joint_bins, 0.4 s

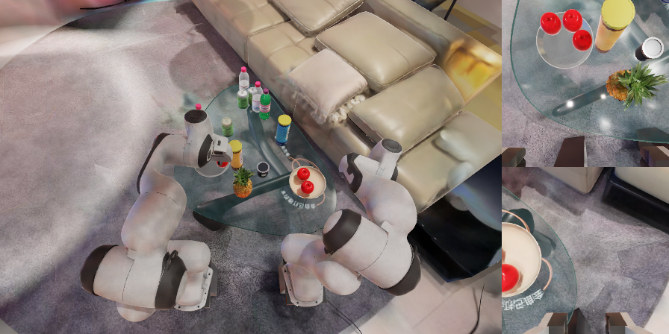R joints -9 -23 -31 -153 -16 132 47, 301 -504 263, 0 0 -100, -51 -86 0, 26. L joints -2 -32 -13 -146 -7 115 42, 366 142 371, 2 0 -100, -12 -99 0, 78. Camera -192 -14 1268, 51 -1 -86, -3 -100 0

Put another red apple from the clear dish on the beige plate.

128 128 128 128 128 128 128 85 136 123 142 129 134 119 142 255
